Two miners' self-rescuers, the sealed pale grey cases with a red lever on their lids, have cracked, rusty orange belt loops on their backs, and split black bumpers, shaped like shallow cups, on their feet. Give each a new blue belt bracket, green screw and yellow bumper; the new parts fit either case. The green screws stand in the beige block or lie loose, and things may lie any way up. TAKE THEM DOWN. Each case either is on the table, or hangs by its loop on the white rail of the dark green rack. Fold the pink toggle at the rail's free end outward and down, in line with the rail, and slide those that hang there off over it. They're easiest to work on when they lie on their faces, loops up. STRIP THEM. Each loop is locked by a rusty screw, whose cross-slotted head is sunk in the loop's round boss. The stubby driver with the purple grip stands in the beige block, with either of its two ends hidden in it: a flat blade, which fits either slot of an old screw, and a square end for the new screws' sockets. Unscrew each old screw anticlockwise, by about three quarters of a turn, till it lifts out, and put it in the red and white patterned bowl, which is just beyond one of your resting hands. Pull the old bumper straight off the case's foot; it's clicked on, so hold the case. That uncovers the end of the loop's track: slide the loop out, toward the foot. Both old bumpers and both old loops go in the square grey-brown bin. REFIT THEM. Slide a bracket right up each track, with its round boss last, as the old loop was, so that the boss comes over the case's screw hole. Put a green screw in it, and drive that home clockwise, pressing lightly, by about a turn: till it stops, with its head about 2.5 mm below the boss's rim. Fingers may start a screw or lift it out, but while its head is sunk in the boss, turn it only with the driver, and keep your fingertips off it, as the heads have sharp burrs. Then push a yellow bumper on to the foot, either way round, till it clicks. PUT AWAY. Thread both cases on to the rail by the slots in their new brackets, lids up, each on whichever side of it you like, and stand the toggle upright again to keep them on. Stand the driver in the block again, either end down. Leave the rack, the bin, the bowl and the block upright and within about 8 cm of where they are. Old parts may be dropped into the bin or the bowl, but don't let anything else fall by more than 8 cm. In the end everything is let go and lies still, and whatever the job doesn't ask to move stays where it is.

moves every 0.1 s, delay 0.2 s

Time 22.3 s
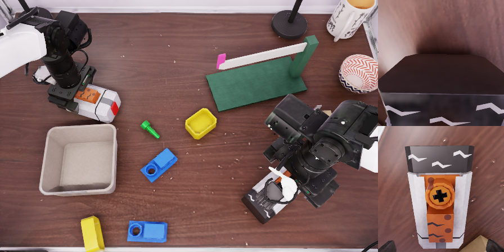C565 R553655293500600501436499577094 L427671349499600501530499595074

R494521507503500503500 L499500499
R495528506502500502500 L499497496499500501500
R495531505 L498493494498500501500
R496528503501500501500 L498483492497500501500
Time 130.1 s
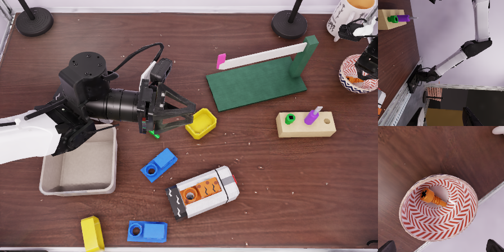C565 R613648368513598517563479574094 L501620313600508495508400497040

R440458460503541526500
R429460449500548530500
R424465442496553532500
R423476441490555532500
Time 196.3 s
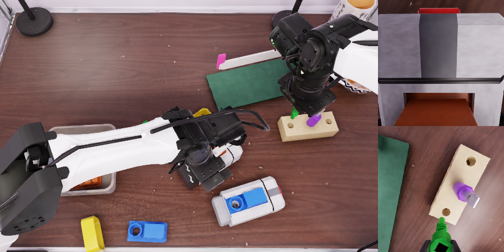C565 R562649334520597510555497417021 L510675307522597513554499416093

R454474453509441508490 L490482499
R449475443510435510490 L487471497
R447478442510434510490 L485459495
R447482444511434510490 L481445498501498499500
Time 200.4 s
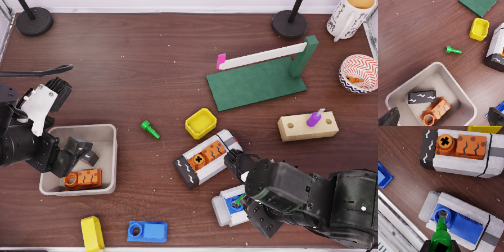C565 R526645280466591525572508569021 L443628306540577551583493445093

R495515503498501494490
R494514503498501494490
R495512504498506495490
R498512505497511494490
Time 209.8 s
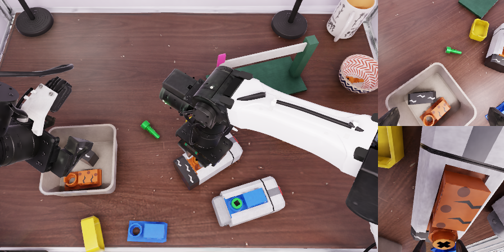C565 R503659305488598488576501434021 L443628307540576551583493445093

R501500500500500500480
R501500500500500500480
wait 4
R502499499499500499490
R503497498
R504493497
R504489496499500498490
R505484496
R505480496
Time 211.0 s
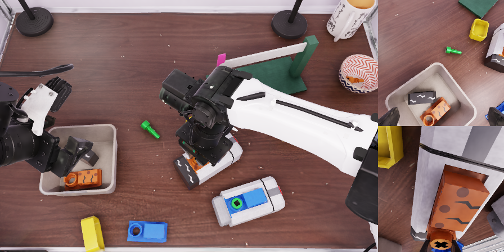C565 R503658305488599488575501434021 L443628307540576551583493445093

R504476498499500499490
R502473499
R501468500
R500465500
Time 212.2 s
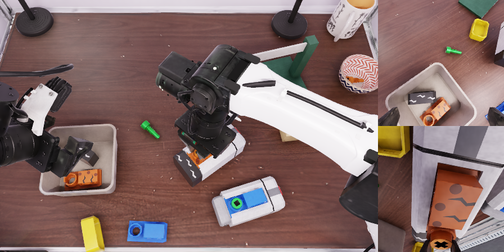C565 R503647305490599486575498434021 L443628307540576551583493445093

R499490502
R499492502
R500495501
R501497500
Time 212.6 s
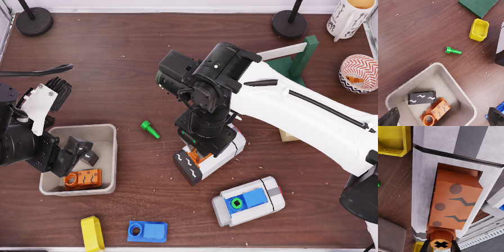C565 R503645305489599487575500434021 L443628307540576551583493445093

R501497500
R500497501
R500497501
R500497500
R500497500
R500497500
R500498500
R500498500
R500498500
R498499501501500502490
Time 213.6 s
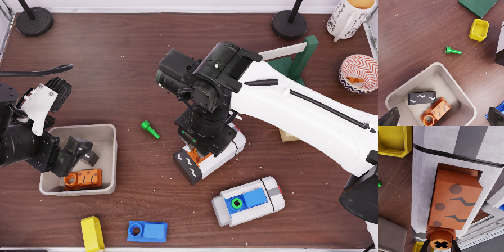C565 R503645305489599487575499434021 L443628307540576551583493445093

R496501502501500503490
R496507503501500503490
R496512503501500503490
R497516501
R497517500
R496517500
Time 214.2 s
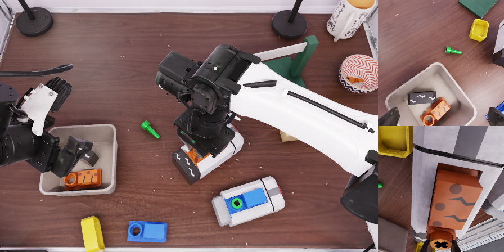C565 R503649306489599488575500434021 L443628307540576551583493445093

R496516500501499503490
R497515500
R498514500501500502490
R498511500501501502490
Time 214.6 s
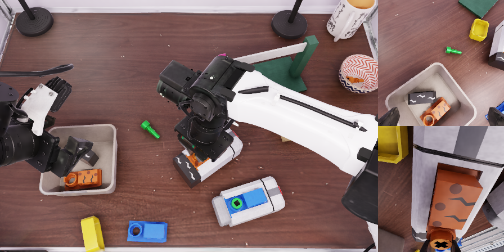C565 R503655305489599487575500434021 L443628307540576551583493445093

R498509500500502502490
R499505500500508501490
R499503500500513501490
R501499497499514500490
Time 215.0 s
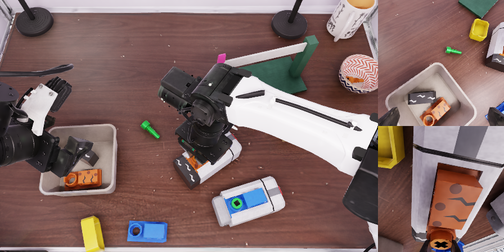C565 R503658306489599488574500433021 L443628307540576551583493445093

R505499496499513499490
R508497495499495499490
R510496495499478499490
R505495498500470500490
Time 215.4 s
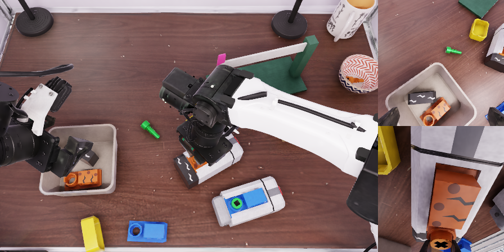C565 R503658305488599489566499425021 L443628307540576551583493445093

R501494500500469500490
R493495502500491501490
R491503502499513500490
R498511498497525498490
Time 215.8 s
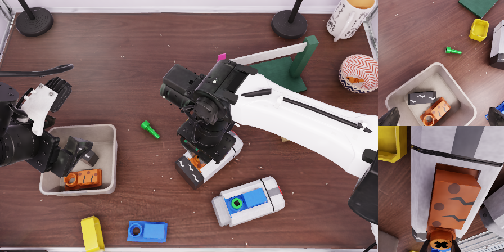C565 R503652306487599489581504441021 L443628307540576551583493445093

R502512496496529497490
R507510495497508497490
R508500496499486498490
R504493499500473500490
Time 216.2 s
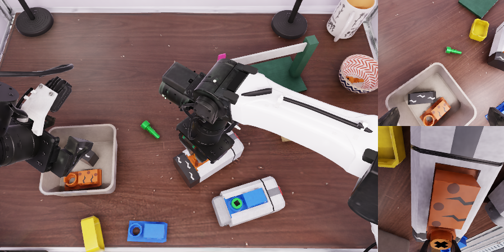C565 R504655305489599488567499426021 L443628307540576551583493445093

R501492500500467501490
R495494503500488501490
R493503504499509500490
R498512499496525498490
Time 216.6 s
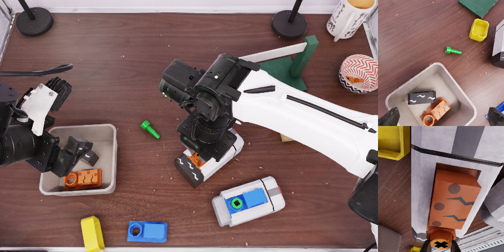C565 R503649306487599489581504441021 L443628307540576551583493445093

R500512497495534497490
R504508494496522496490
R505497493497509498490
R505487497499495500490
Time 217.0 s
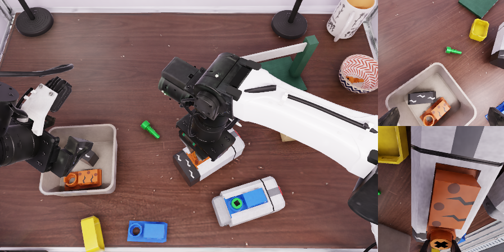C565 R504652305488599488565499424021 L443628307540576551583493445093

R506483497499487500490
R504481499500485501490
R500482500500485501490
R499491500500489501490
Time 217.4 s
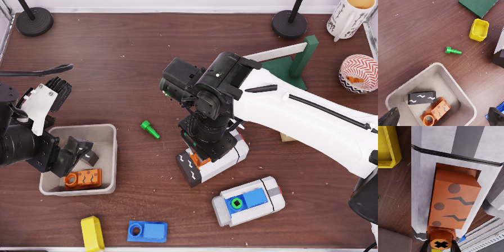C565 R504647305488599488568499427021 L443628307540576551583493445093

R498497500499492500490
R499506499498495499490
R500508499498496498490
R499509500498497498490
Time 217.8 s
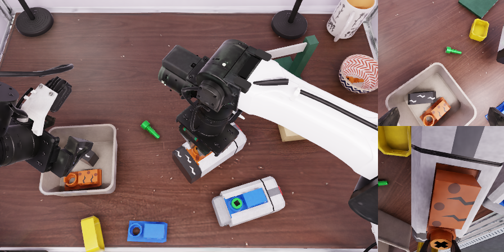C565 R503642305487599489573503432021 L443628307540576551583493445093

R499509500498497498490
R498509500498497499490
R498510501498497499490
R498511500498498499490
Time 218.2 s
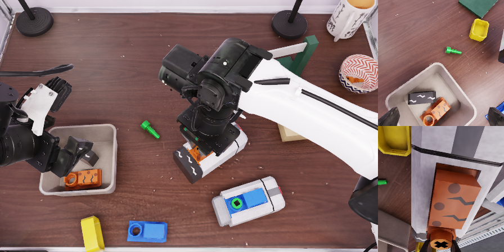C565 R504642305487599489574502433021 L443628307540576551583493445093

R498510500
R498506500
hold
hold
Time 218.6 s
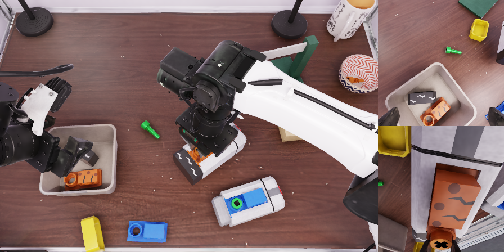C565 R503645305489599488575500434021 L443628307540576551583493445093

hold
hold
hold
hold
hold
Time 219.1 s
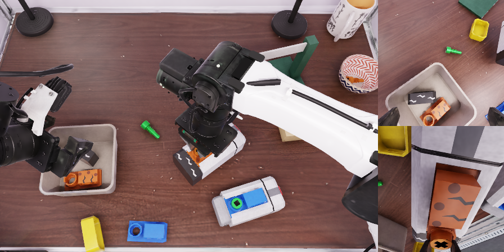C565 R503645305489599487575500434021 L443628307540576551583493445093

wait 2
R500501501
R498503503501500501490
R497508503
R497513503501500501490
R499519502
R501523500
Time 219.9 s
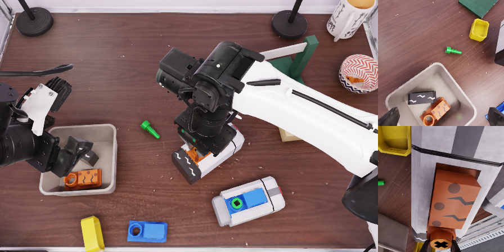C565 R502645306487598489575502434021 L443628307540576551583493445093

R501522500
R501520500
R501518500
R501516500
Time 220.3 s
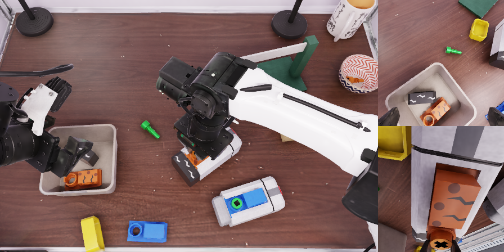C565 R502653306488599488575501434021 L443628307540576551583493445093

R502512500501502500490
R502509500500503500490
R501504499500510500490
R500502497500517500490
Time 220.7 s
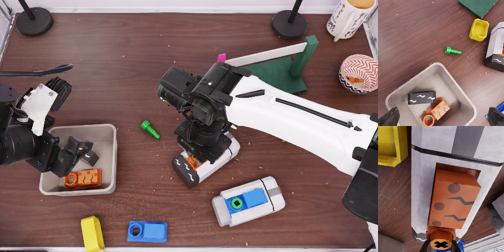C565 R502658306488599488575501434021 L443628307540576551583493445093

R503500496499524499490
R504498495499529499490
R507497493499517498490
R510497491499503497490
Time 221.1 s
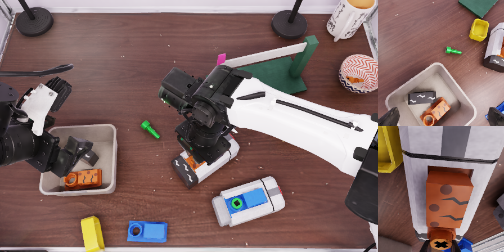C565 R502658306486598490563501422021 L443628307540576551583493445093

R512497492500480496490
R514497491500463496490
R512496492500455496490
R510499492499453496490
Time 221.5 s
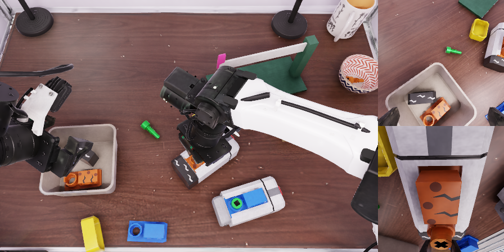C565 R502656306485598490567503426021 L443628307540576551583493445093

R506506496498467495490
R504512497498481495490
R501512498497508495490
R498510499498530497490
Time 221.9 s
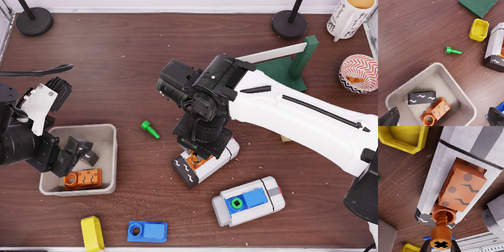C565 R502653306488599488588505453021 L443628307540576551583493445093

R498508499498543498490
R501507497497548498490
R505501495498538498490
R508498494499528498490
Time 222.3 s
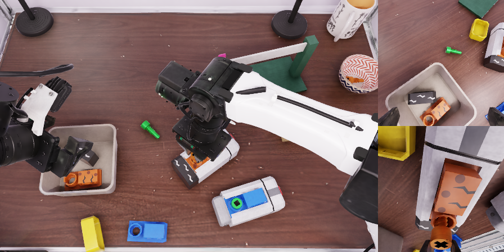C565 R502655306487598488571501430021 L443628307540576551583493445093

R510497494500500497490
R514498493500477496490
R512497494500461496490
R511497493500453496490
